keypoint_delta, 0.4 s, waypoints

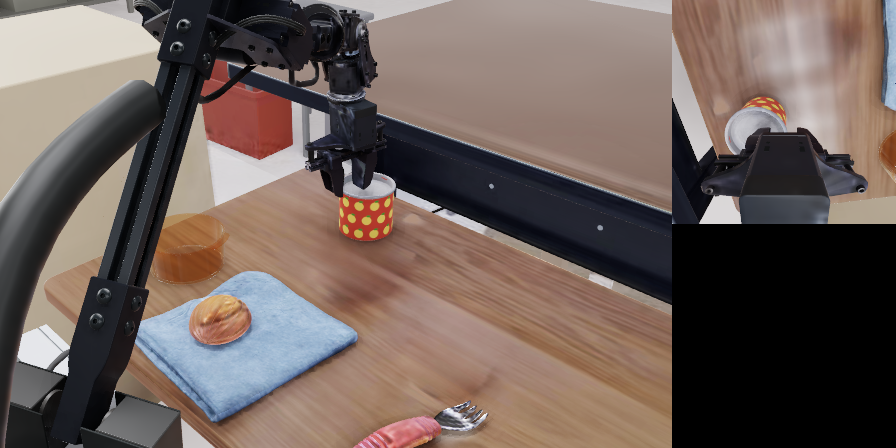R 12 345 698, 2 100 1, -82 3 -58, 27. Camera 418, 0 50 87, 100 0 0

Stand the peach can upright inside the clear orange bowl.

R501504500494501493501500498
